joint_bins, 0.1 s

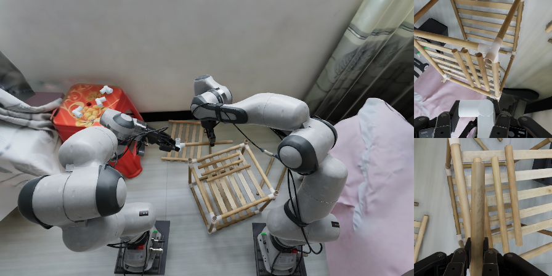R joints -4 22 45 -102 -8 97 120, 411 -2 398, -35 -15 -93, -90 -22 37, 18. L joints 10 -17 -3 -151 -58 106 -78, 367 168 432, -6 -82 -57, 88 23 -42, 47. Camera -170 26 1345, 54 0 -84, 2 -100 2

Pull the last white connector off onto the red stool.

128 128 128 128 128 128 128 0 128 128 129 128 129 128 128 21
